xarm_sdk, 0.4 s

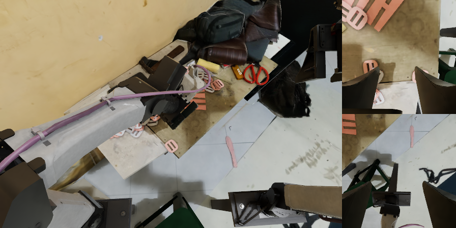R 268 -310 303, 47 2 -89, 1 -100 -1, 87. L 284 16 93, 32 -45 -83, -82 -58 0, 61. Camera 25 56 619, 44 -5 -89, -5 -100 3
right.set_servo_cartesian([268.0, -310.0, 302.6, -179.3, -27.7, 0.4])
right.set_gripper_position(850)
left.set_servo_cartesian([284.2, 15.7, 92.9, 180.0, -33.8, -54.7])
left.set_gripper_position(594)

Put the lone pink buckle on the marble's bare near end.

right.set_servo_cartesian([268.1, -309.9, 302.7, -179.3, -27.8, 0.4])
left.set_servo_cartesian([201.9, 19.5, 68.1, 179.9, -28.3, -53.2])
left.set_gripper_position(595)
